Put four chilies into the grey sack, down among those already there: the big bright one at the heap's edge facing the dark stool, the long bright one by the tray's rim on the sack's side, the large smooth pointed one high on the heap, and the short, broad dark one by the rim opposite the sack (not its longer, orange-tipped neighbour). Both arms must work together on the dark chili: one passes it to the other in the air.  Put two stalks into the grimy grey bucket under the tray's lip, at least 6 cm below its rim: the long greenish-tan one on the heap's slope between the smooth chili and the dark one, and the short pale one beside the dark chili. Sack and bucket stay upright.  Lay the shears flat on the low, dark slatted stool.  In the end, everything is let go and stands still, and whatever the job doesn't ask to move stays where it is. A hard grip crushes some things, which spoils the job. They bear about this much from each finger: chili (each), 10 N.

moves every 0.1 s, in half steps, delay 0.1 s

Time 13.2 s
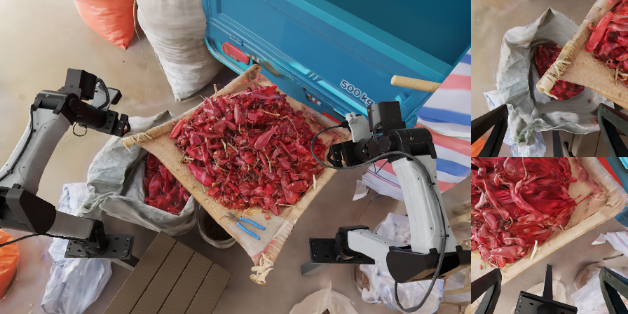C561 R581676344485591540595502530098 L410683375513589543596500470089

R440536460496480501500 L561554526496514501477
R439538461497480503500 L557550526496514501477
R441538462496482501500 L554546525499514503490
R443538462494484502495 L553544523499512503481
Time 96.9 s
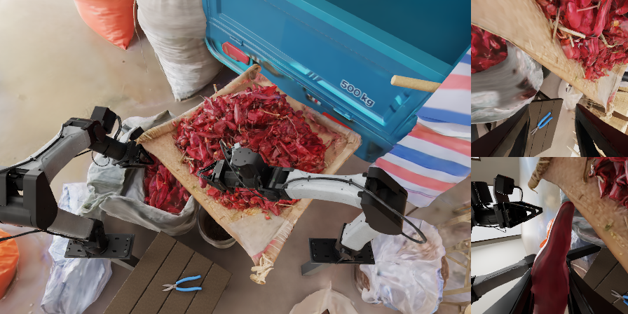C561 R478691334413543524542590491033 L435705351568574499573433486047

R497548475492490495500 L556476473487496483500
R498546477492490495500 L562474471487498481500
R499548479492490495500 L575468466486502480500
R501548480493490494500 L553476470486500484500
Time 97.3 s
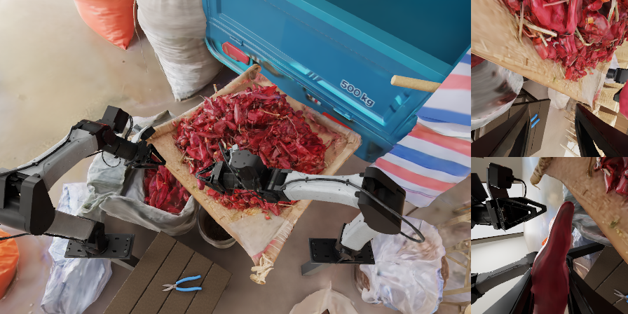C561 R477692333412541523541591491033 L446701348574567496566426485047

R502546482493490492500 L553474470483500483505
R504544483493492492500 L557470470484502480505
R504544483493492492500 L565466467486504480500
R504542483493492492500 L551472470485502482500
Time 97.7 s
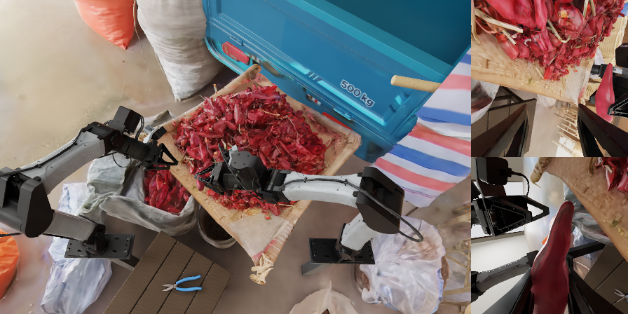C561 R476692332411541522540591492033 L457697346580560491558420486051

R504542483493492492500 L539476473484500487500
R504536488495494491500 L531482475483500489500
R504520492496496495500 L527484475486502490500
R500508496 L522488479488502492500
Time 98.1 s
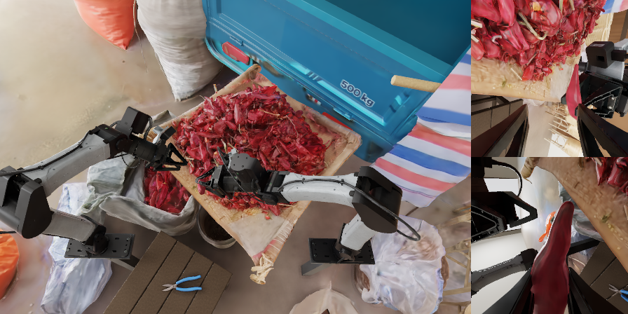C561 R477697331412544518543590490033 L464693343584554487552416488051

R501506497 L519490482489500493500
R502504499 L515494484490500495500
R502504499 L511496485490500495500
L511496485492502496500
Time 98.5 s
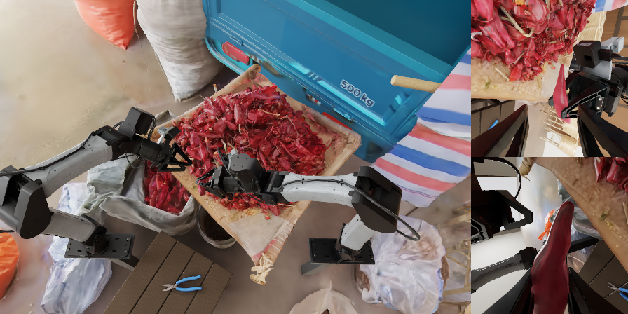C561 R477697330412545517543589490033 L467691342585550486549413490051

L511498485492502496500
L508500488492502496500
L503502490493500498500
L499506492494500500500
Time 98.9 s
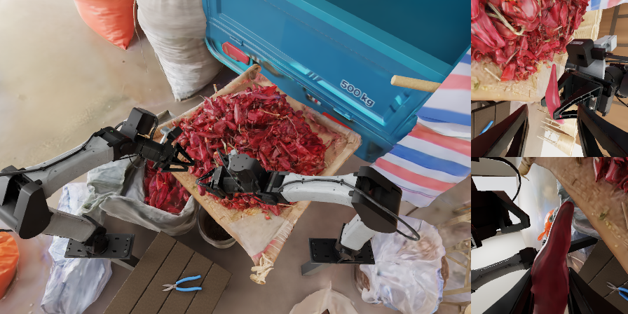C561 R477697330412545517544589490033 L469690341586548484547412490051

L499508492
L497508493
L498508494
L498506494
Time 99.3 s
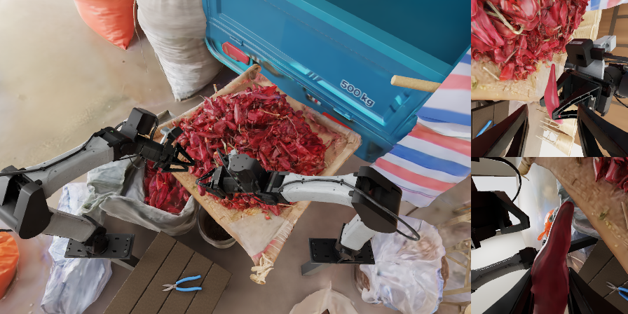C561 R477697330412545517544589490033 L469690341586548484547412491051

L499504496
L499504496
hold
hold
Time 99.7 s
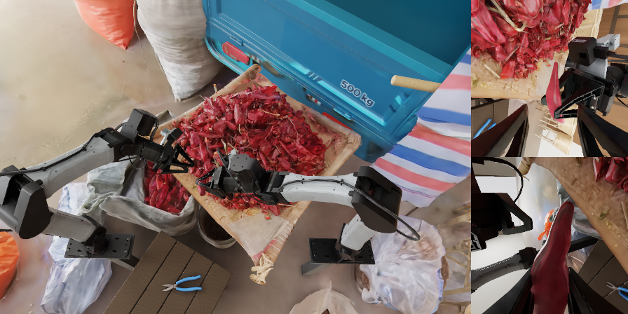C561 R477697330412545517544589490033 L469691340586548483547412493052

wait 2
L513506495
L526514488
L534522483
L533528486496496506500
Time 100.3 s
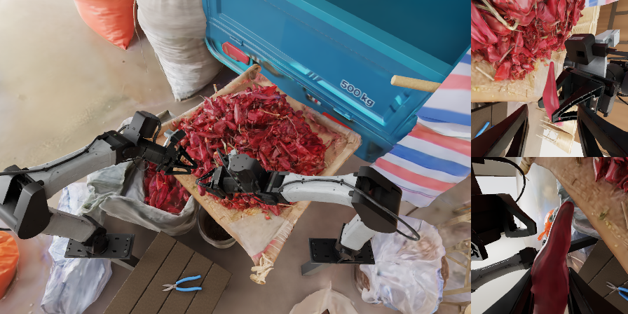C561 R477697330412545517544589490033 L473692338587546482544411489052

L530528493494494507500
L526532501495492508500
L515528505495492508500
L513526506496492508500
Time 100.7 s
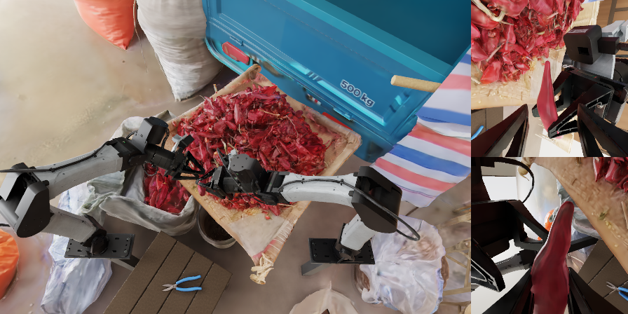C561 R477698330412545517544589490033 L478694336587546481545411491052

L513522506498494507500
R499496503 L512522504498494507500
R500496504 L512520504498496507500
R500496504 L514518503500496504500
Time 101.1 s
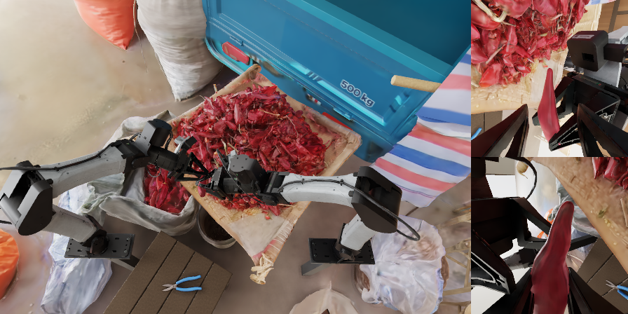C561 R477698329412545516544589490033 L480695336587546482546411492052

R500496506 L514516503
R500496506 L513514501
R500496506 L513514500
R500496504 L510514498
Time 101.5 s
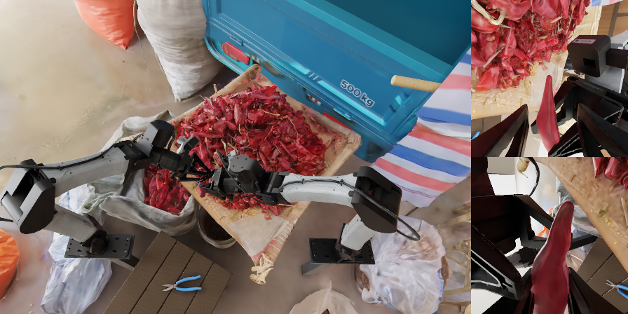C561 R477698329412545516544589490033 L482696336587546483546411492052

R500496504 L507512497
R500496504 L506510498500500504495
R500496504 L504510499499500503495
R500496504 L504510499499500503495
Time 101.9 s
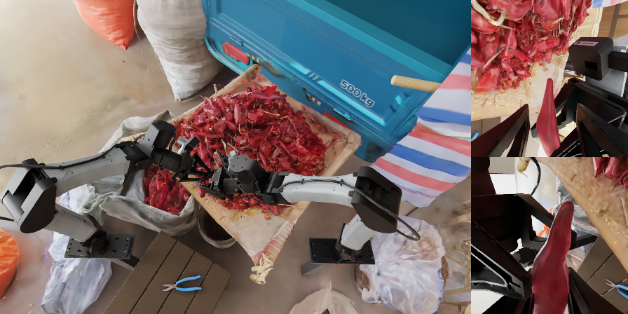C561 R477698329412545515544589490033 L482697336587547484547412493047

R500496504 L504508499501500502495
R499498503 L502504499501500502495
L500504500501500502495
R499496503 L500502500500500500495
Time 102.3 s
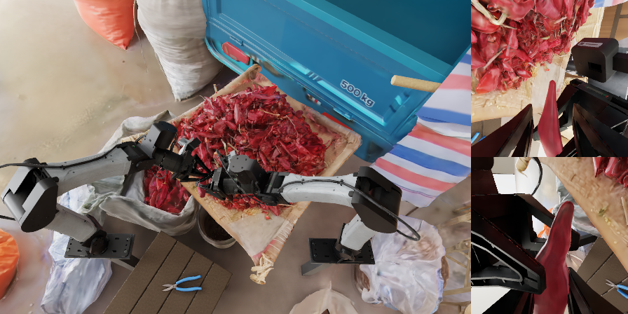C561 R477698329412545516544589490033 L483698336586548484547412493040

R499496503 L500500500500500500495
L499500498500500500495
L500500500500500500495
L500500500500500500495
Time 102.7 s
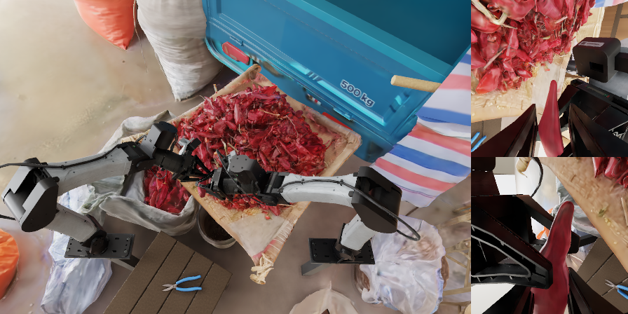C561 R477698329412545516544589490033 L483698336586548484547412492033

L498500501500500500495
L498500501500500500495
L498500501500500500495
L500500500500500500495
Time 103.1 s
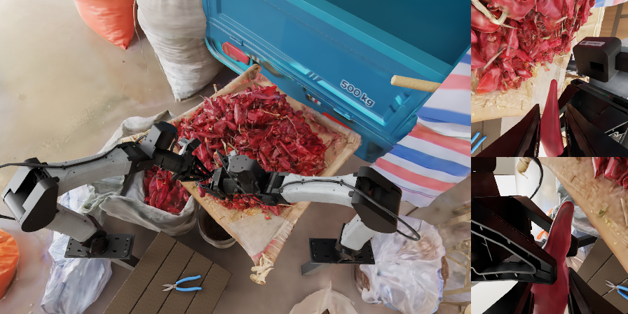C561 R477698329412545516544589490033 L483698336586548484547412492026

L500500500500500500495
L500498500500502500495
L500496500500502500495
L500494500499502498495
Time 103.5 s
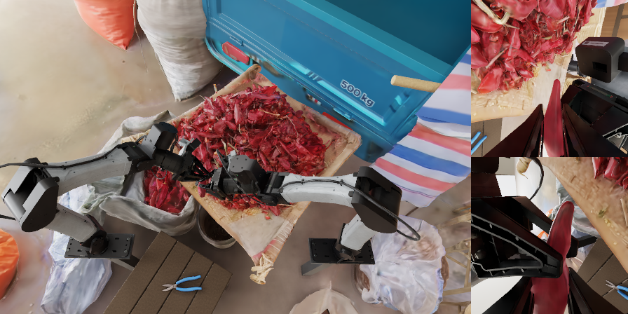C561 R477698329412545516544589490033 L483698336586549484548413493020

L500494500499502498495
L500496500499502498495
L500494500501502497508
L500496500
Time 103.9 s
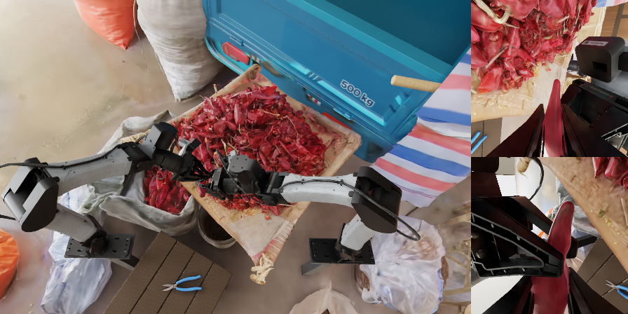C561 R477698329412545516544589490033 L483698336586548484548413493019

L501496502
L501496502
L501496502
L501496502
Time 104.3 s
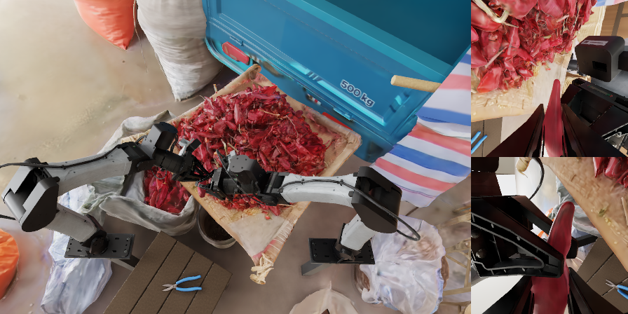C561 R477698329412545516544589490033 L483698336586548483548412492019

L501496502
hold
hold
hold
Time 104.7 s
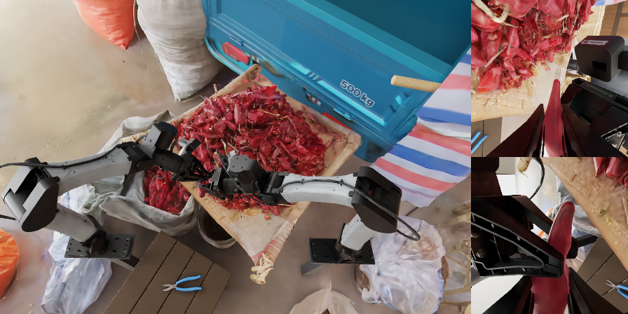C561 R477698329412545516544589490033 L483698336586548483547412492019

hold
R500500500500500500516
R500500500500500500516
R500502500500500500509
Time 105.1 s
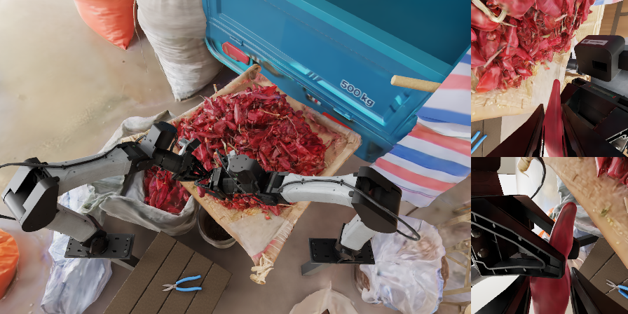C561 R477697329412545516544589490048 L483698336586547483547412492019

R501504502
R503504501
R503504501
R528492496 L477490507501498504500
R555480492 L452478514502496506500
R583480493499500492500 L441480526512496510500
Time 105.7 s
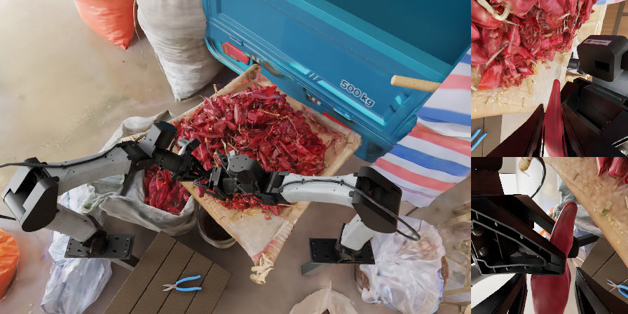C561 R478696329412544516543590490049 L480699335584551480551414496019

R597488492499498485500 L445474542526494512500
R589504488497496482500 L458478543533494513500
R589520488497492475500 L457490546535492519500
R591528487496490472500 L451496550535490525500
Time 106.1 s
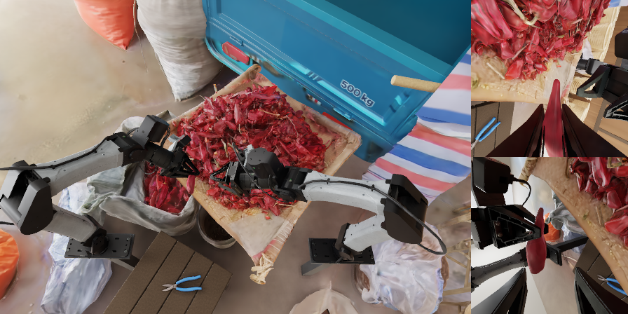C561 R493692331417552520551585488049 L472698339580559485558419491019

R584528490497488474500 L451498552533490526500
R583522488495488476500 L446498556534490528500
R585522488495486474500 L440498557533490532500
R573514490496486478500 L443500553531490531500
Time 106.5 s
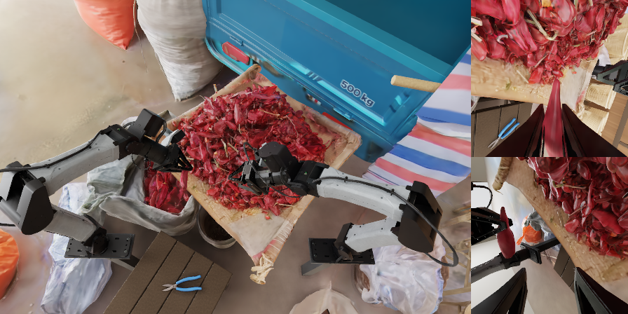C561 R508697332428568517566574485049 L465698344570571494569430485019

R569504491499486481500 L438500557530492534500
R570498493499486481500 L428504559527492537500
R559494493499488485500 L435504554525494533500
R558494495500488487500 L427508555523494538500
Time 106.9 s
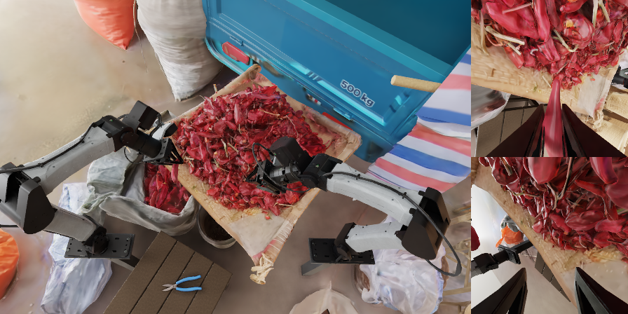C561 R521699333439578514576562484049 L457697350559580503579442480019

R564498493498488484500 L416508555521494544500
R555498492499488485500 L424506554518494538500
R549496494500488489495 L420504553518496536500
R551498494500488487495 L412504550515496539500
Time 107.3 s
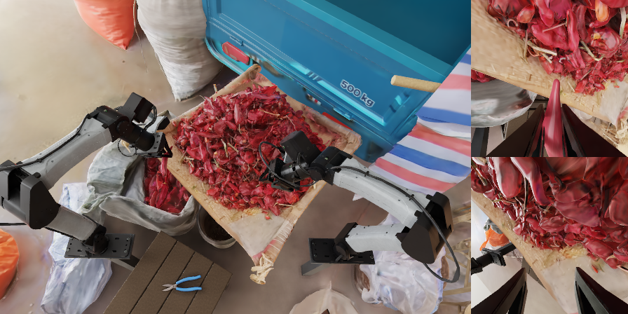C561 R531700334448585512583553484047 L448697356545589508588458478019

R555500492497490486500 L406504550515496539500
R549498494498490488495 L404504551512496538500
R548498497500490487495 L399504549510496537500
R548500497500490487500 L396506547510496537500
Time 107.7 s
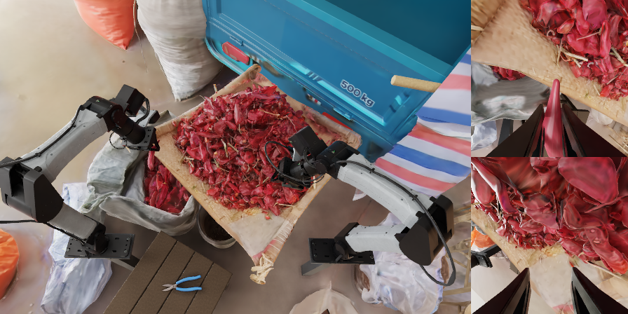C561 R540701335456590508588544484040 L435697362531595512594472479019

R534500494499492492500 L419504534509498529500
R534502494499492492495 L418506531506498528500
R538504494498494488495 L411508531503498526500
R545504496497494486500 L397510534502496527500
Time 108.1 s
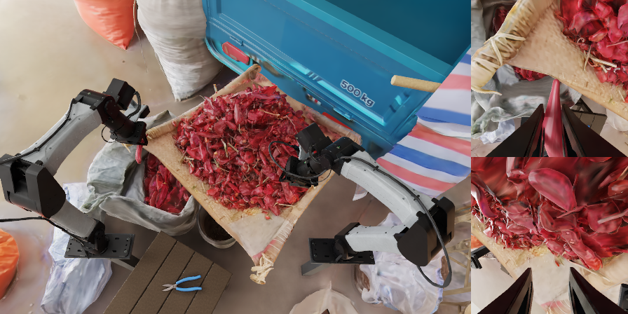C561 R547701335462592507591539485035 L424697368521597514596483479019

R533502496498494490500 L420508526502498523500
R530504495498494490500 L419510524499498522500
R534506494496494489500 L415514523499496520500
R541508495495494487500 L399520527499494520500
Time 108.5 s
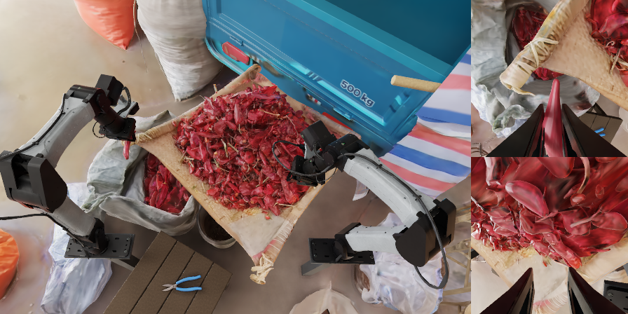C561 R552701336468594507593533486035 L413699372513598514598489481019

R530508495495494491500 L422516519498496518500
R528508494495494491495 L425522515497496514500
R531508493494494489495 L422528519496496512500
R536508493494496489500 L408536523496494512500
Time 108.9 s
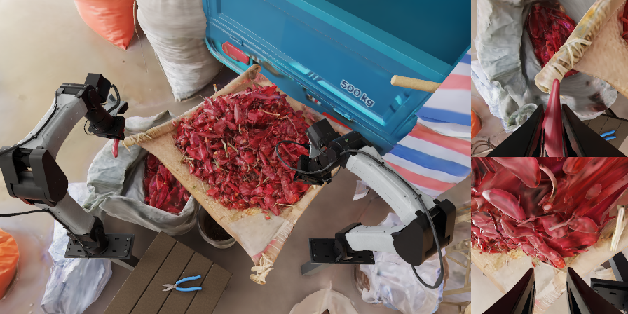C561 R558702337473596506595527487031 L402702374509599512598493484019

R525508493495496491500 L430528520498496511500
R525506493495496491500 L435536516497496510500
R527506492495496491500 L433546516499496509500
R532508494494496489500 L423562516496492508500
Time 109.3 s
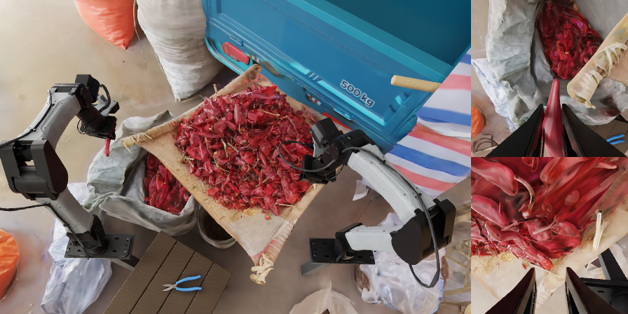C561 R562702338478597506597523487031 L393707379507599513599495486019

R522508492495496493500 L441556501492494507500
R521508492495496493500 L448566492489494504500
R524506489493496492500 L449574494491494503500
R528508490493496492500 L442588494490492502500
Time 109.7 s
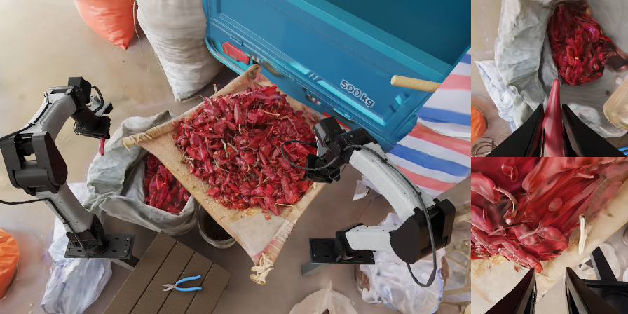C561 R566703338482598505598518487031 L385715383506599514599496489019

R520506490493496494500 L456572486487494500500
R518506491493496494500 L466574483491496499500
R517506489493498494500 L470580488495496498500
R520506490493498494500 L466596483493492494500
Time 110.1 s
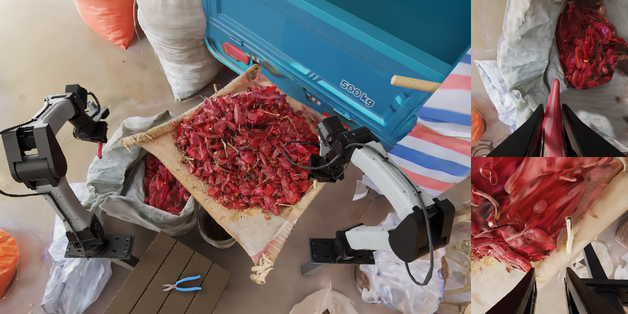C561 R569703339486599505598515488031 L379725385506599514599495491019

R515506490494498496500 L474578476490494495500
R515506490494498496500 L486578475491494493500
R515506488494498496500 L495582481497496493500
R517506487492498495500 L498600477497494491500
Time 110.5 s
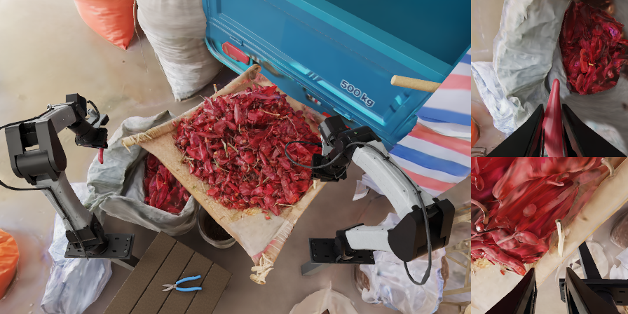C561 R572703339489599505599512488031 L376736386509598516599492493019

R512506487492498496500 L499580468490494491500
R511506489492498496500 L512576468490496491500
R509504490493498498500 L521574475496496489500
R511506489492498496500 L531590469495496487500
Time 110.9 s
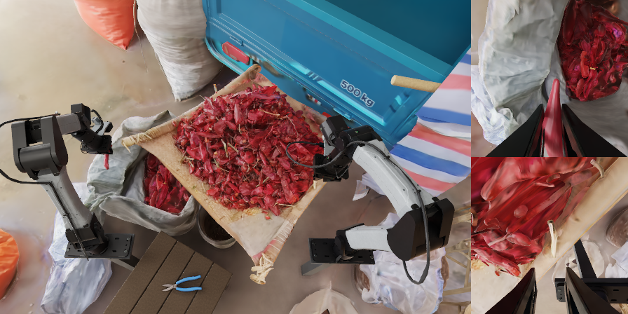C561 R574704339491600504599509488031 L377748386513598517599488493019

R508504488495498498500 L525572463489496489500
R504504488494498500500 L535568461491496486500
R501504487494498500500 L546566470494498483500
R501504485494498500500 L559580463492498479500
